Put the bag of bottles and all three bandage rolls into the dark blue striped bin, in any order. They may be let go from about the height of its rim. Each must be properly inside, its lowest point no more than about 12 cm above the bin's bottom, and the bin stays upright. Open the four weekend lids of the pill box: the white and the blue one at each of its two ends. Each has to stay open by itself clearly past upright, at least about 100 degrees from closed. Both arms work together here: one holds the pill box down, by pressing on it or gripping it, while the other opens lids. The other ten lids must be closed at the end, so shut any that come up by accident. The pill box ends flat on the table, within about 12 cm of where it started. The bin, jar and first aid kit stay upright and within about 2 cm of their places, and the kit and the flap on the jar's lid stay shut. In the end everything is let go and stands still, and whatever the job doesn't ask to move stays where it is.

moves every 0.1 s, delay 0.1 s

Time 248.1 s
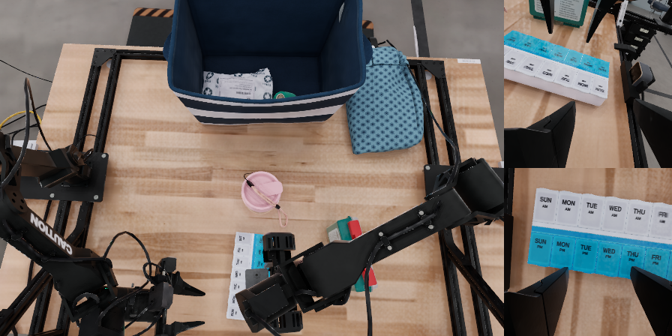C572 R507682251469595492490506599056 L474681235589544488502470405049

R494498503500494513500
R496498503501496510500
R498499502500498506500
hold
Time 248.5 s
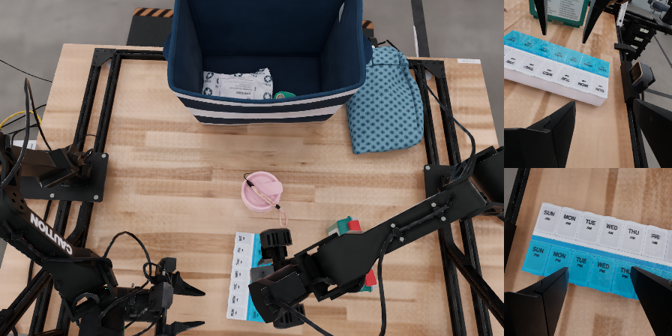C572 R504682252455589489482503598056 L474681235589544488502470405049

hold
hold
hold
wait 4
R500499500500500500460 L503506499500500500460
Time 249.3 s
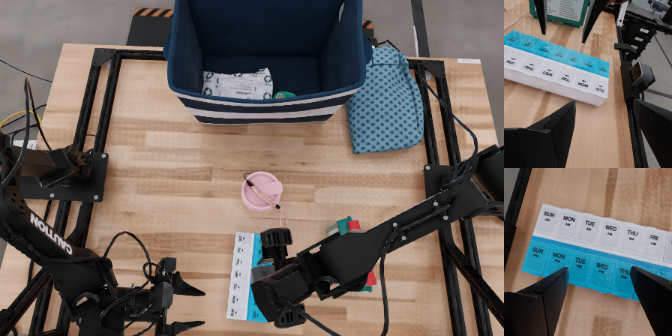C572 R504682252454588489482503598056 L474681235589544488502470405049

R500500500500500500460 L506510498500500500460
R500500500500500500460 L506510498499500500463
R499504501500500500476 L505509498499500499483
R499508502501500500490 L505511498
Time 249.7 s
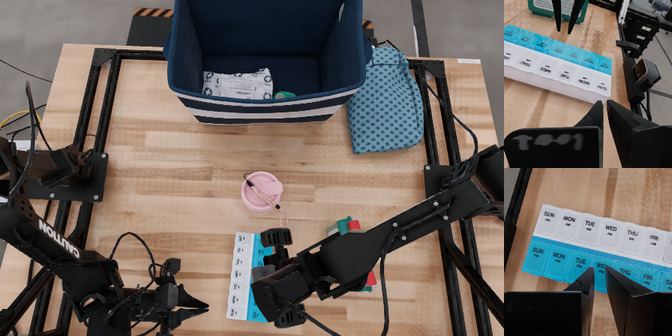C572 R504682252454588489482503598005 L476684234589544488502470405001

R498508501 L506510498
R499508501 L505509498
R499506501 L504505499
R500506501 L503504499
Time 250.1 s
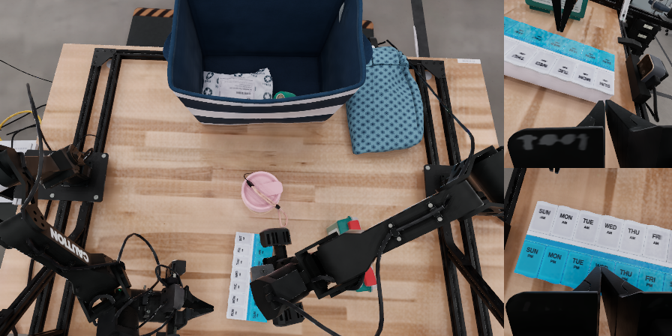C572 R504685253454588489482502598000 L478688234589543488502470405000

R499506501 L504505498500499500500
R499505500 L504506498
R500506500 L504505498
R499504500 L503505499
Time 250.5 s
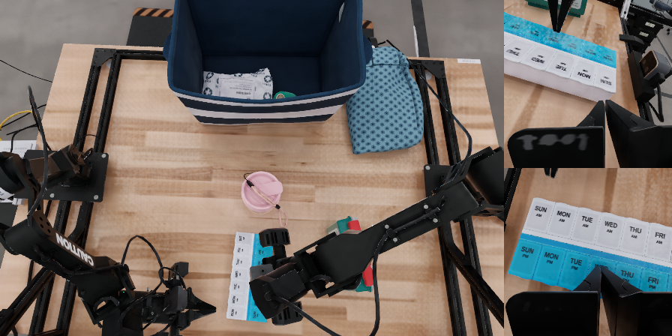C572 R504687253454588490482502598000 L479691233589543489502470405000

R500505501 L503504499
R499503501 L502504499
R499504500 L502503499
R500504500 L502503499
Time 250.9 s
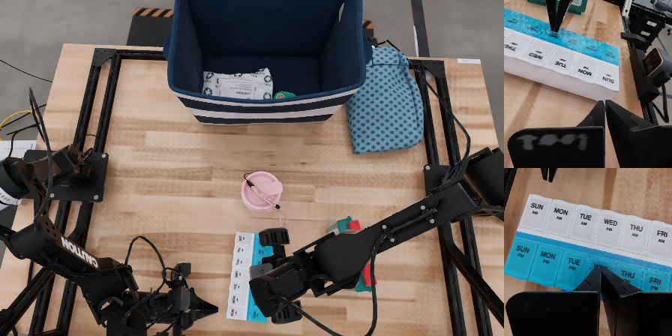C572 R503688253454588490482502598000 L480692233590543489503470405000

R500503500 L502502498
R500503500 L502502498
R500503500 L502502499
R501504500 L501501499
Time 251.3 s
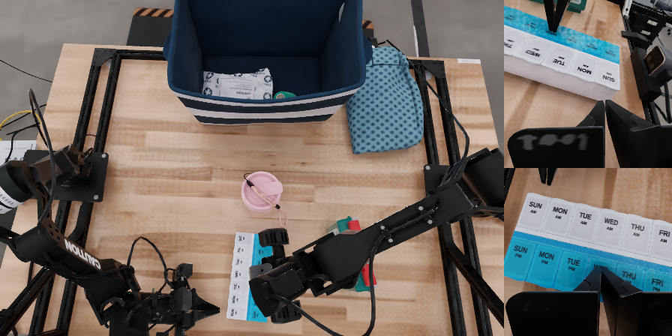C572 R503689253454588489482502598000 L481693233589543489503470405000

R501504500 L501502499
R501504500 L502502499
R501505501 L502502499
R501506500 L502501499
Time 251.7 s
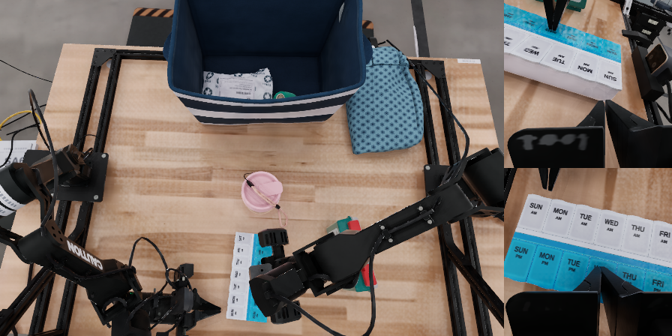C572 R503689253453588489482502598000 L481694233589543489503470405000

R502507501 L501501499
R501507501 L501502499
R501506501 L501502499
R502508501 L502502499
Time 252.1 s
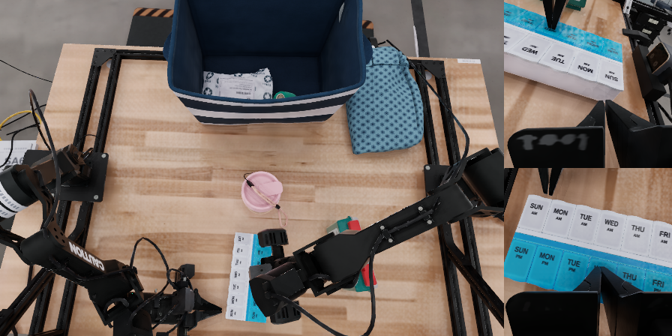C572 R503689253452587489482503598000 L481695233589543489503470405000

R502509501 L502501499
R502506501
R503507501
R503507501
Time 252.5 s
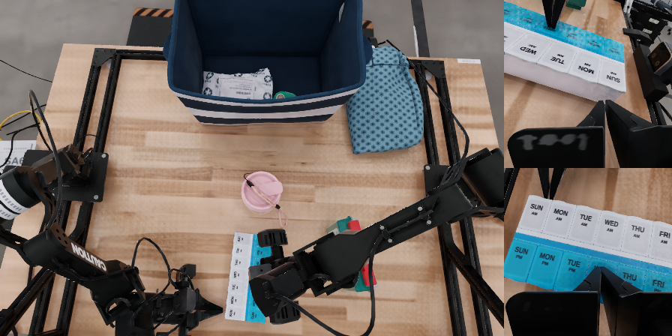C572 R502689253452587489482503598000 L482696233590543489503470405000

R503507502
R503507501
R503508501
R502507502
R503507501
R503507501
R503507501
R503507501 L498500499
R503507502 L495500497
R502507502 L501501497
R502507502 L508501499
R502507502 L510500500
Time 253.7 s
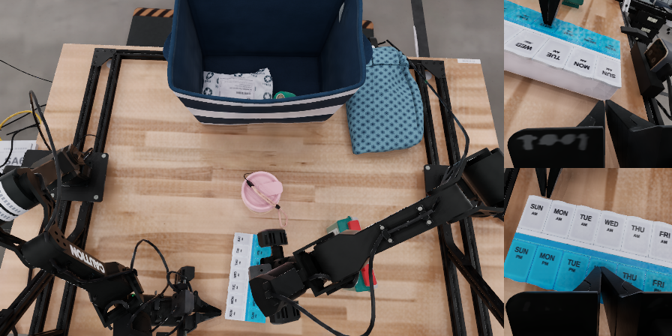C572 R502689253452587489482503598000 L482696232589543489503470405000

R503507501 L507500500
R503507501 L503496499
R503506501 L501493500
R503507501 L501490500
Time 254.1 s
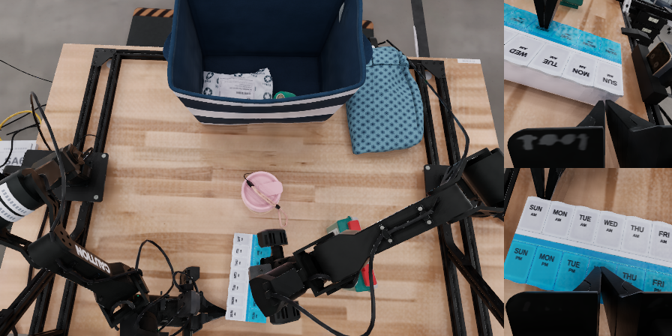C572 R502689253452587489482503598000 L484696231589544489502470405000

R503507502 L501489500
R502507502 L503489500
R502507502 L506488500
R502506501 L509491500
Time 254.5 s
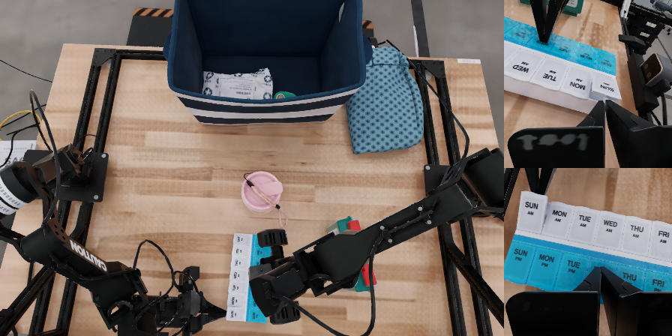C572 R502689253452587489482503598000 L485692231589543489503470405000

R503507502 L512492499
R503507502 L514494499
R503507501 L514497499
R503507501 L509499500
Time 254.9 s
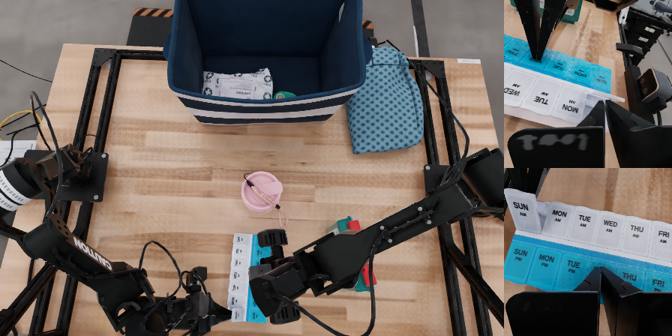C572 R502689253452587489482503598000 L490689231589543489503470405000

R503507501 L510499500
R502507502 L513502500
R503507501 L511502499
R503507501 L505500500
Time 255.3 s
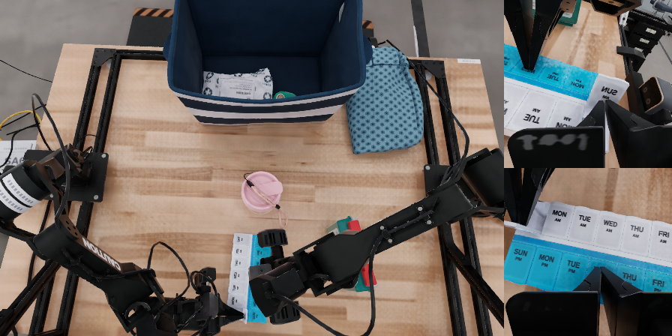C572 R502689253452587489482503598000 L494689230589543489503470405000

R503508501
R502507502 L493493501
R503507502 L487485500
R502506501 L481476501
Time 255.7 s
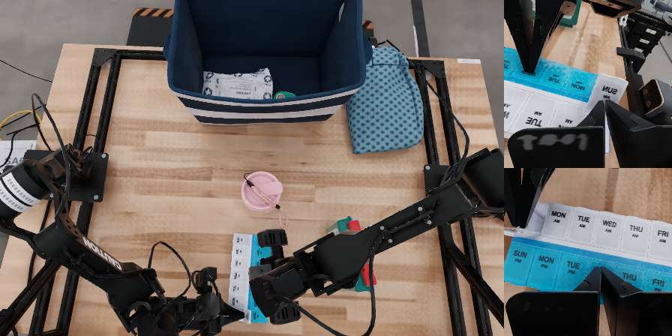C572 R502689253452587489482503598000 L493688231589544489503470405000

R502506501 L480471502
R503507502 L487481501
R503507501 L496494500
R503507501
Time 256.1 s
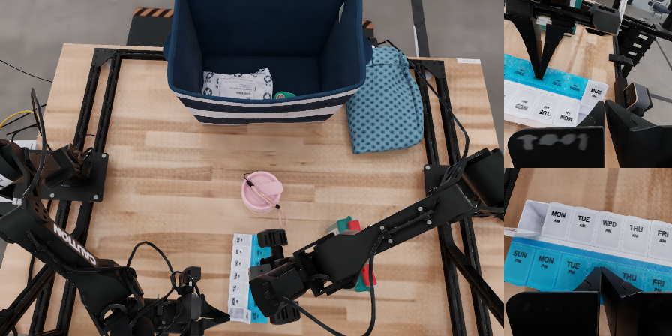C572 R502689253452587489482503598000 L487679231589543488502470405000

R502507502
R502506501
R503507502
R502506501
R503508501
R503507501
R502507502
R503507501
R503507501 L501501505
R503507502 L502506515502501499500
R502507502 L503513530504502499500
R503507501 L501517542505502498500
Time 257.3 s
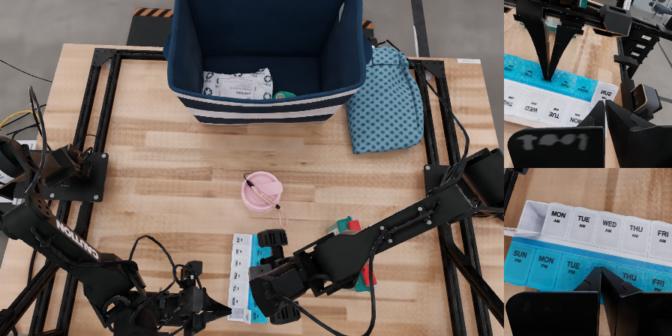C572 R502689253452587489482503598000 L488681235590543489502471404000

R503507502 L498517550506502498500
R503507501 L494516554507502497500
R503507501 L490512553507502497500
R503507501 L486509547506502497500
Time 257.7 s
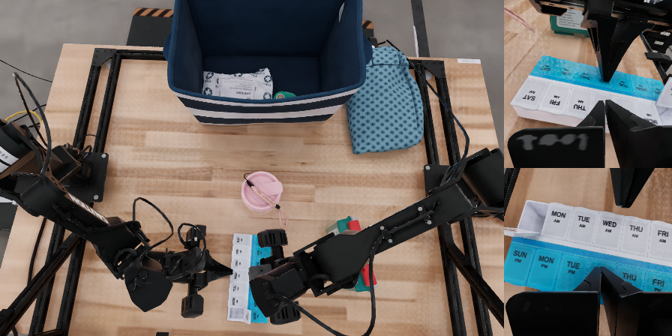C572 R502689253452587489482503598000 L487687255591541490498479402000

R503507501 L487505536505501497500
R502507502 L491502522503501498500
R502507502 L497500509
R503507501
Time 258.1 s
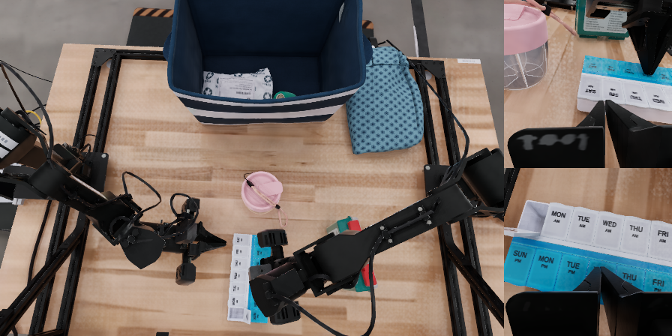C572 R502689253452587489482503598000 L483689268592538491496485401000

R503507501
R503508501
R503507502
R503507501
R502507502
R503507501
R502507502
R503508501
R503507501
R503507501
R502507502
R502506502
R503507501
R503507501
R503507501
R502507502
R503507501
R502506501
R503507501
R503507501 L500506502
R503507501 L501512505
R502507502 L502511505
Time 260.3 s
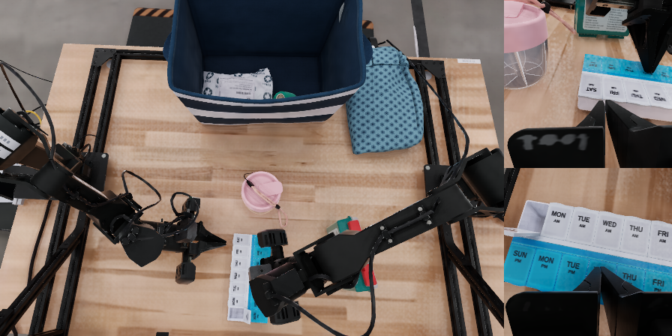C572 R502689253452587489482503598000 L483690268592538490496484401000

R503507502 L502510505
R503507501 L502513506
R502507502 L501511505
R503507501 L505506503
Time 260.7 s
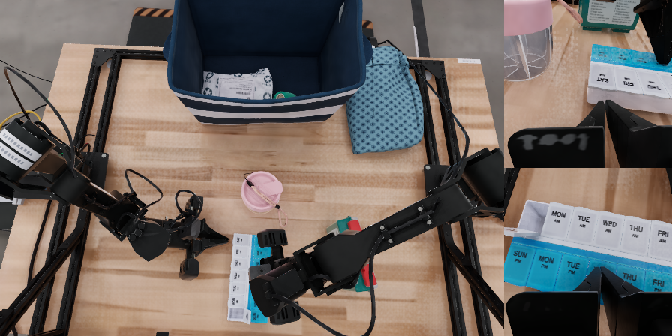C572 R502689253452587489482503598000 L484695271592538490496484401000

R503507501 L509503501
R503507501 L510500500
R503508501 L507500500
R502507502 L503497500
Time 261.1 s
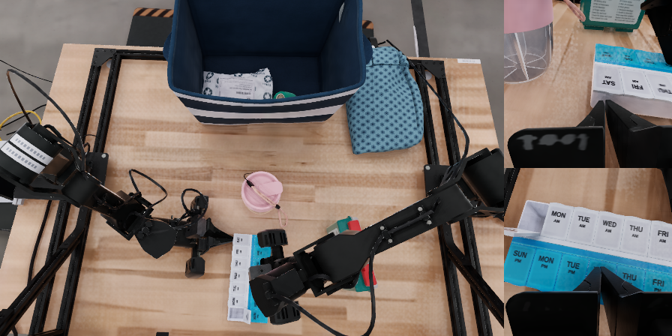C572 R502689253452587489482503598000 L487696271592538490496484401000

R502507502 L501494500
R503507501 L501491500
R502507502 L501490501
R503508502 L503489499
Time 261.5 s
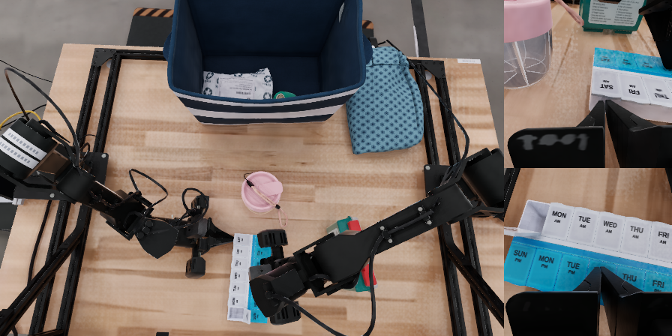C572 R502689252452587489482503598000 L488694271592539490496484401000

R503507502 L506489500500499499500
R503507502 L509490500
R502507502 L512492500
R502508501 L514495500
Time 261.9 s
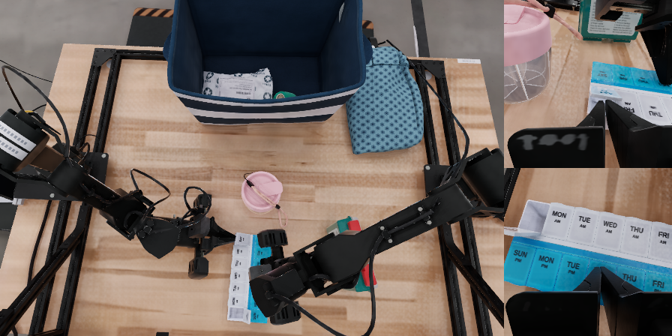C572 R502689252452587489482503598000 L490690271592538491496484401000

R503508502 L515497499
R503507502 L510498500
R503507501 L510500500
R503507502 L512501499
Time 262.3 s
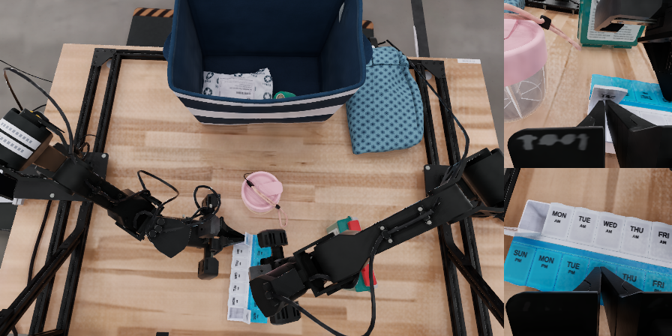C572 R502689252452587489482503598000 L495689270592538491496484401000

R502507502 L510501500
R503507501 L504501500
R502507502
R502507502 L494493500
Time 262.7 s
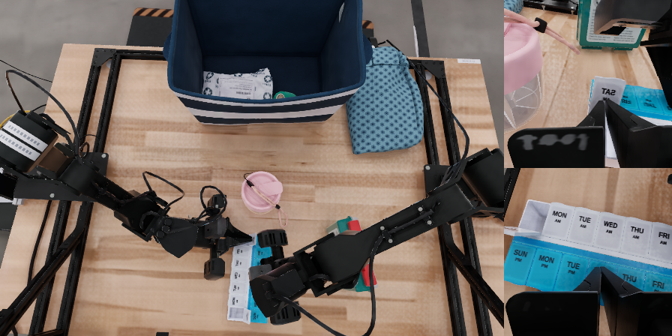C572 R502689252452587489482503598000 L498689270592538491496484401000

R502506501 L488486500
R502507502 L482477500
R502506502 L480471501
R503508502 L487481501
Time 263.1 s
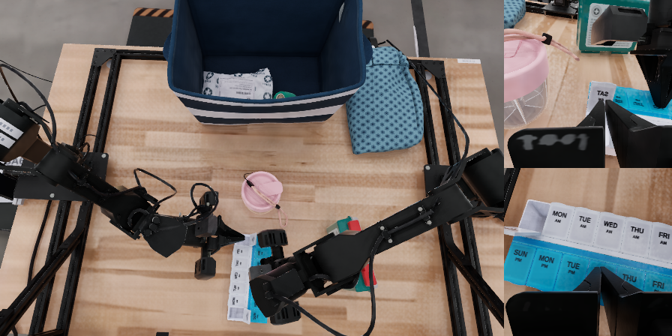C572 R502689252452587489482503598000 L493682270592538490496485401000

R503508501 L495494500
R503507501
R502506502
R502507502
R503508501
R502506502
R502507502
R502507502
R503507501
R503507501
R503507502
R502498501501500498540
R501488500501500498540
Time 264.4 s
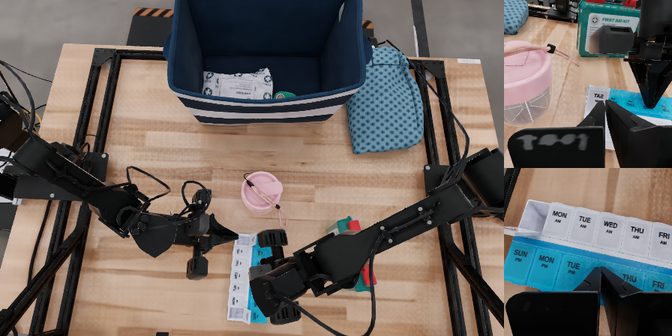C572 R502689252452587488482503598004 L491679270592538490496485401000

R505477509504498499540
R510469516507496501540
R511474518509496502538
R511483517508496501524
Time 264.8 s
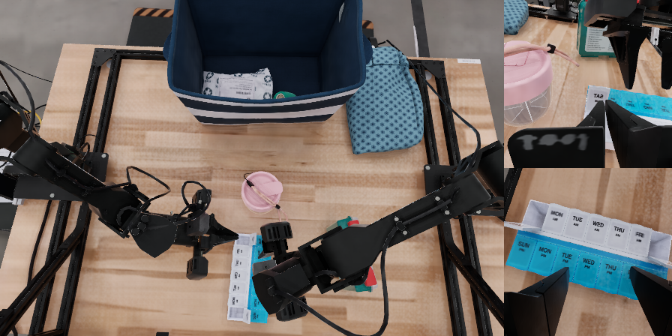C572 R505681256454588493478496597063 L491679270592538491496485401000

R507493509505498500509
R502498503
hold
hold
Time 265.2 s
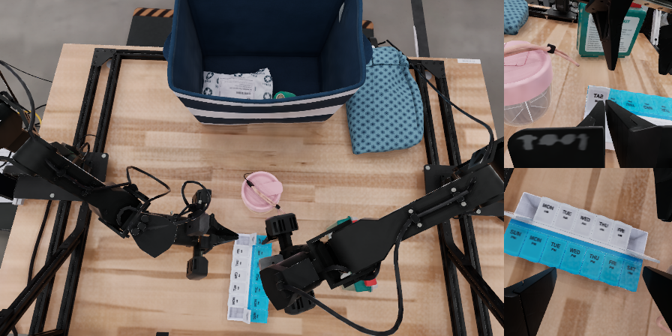C572 R507677260454589497475491596079 L491679270592538491496485401000

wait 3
L502505487496502501500
L505516461489508503500
L505525439483512505500
L501524445485511505500
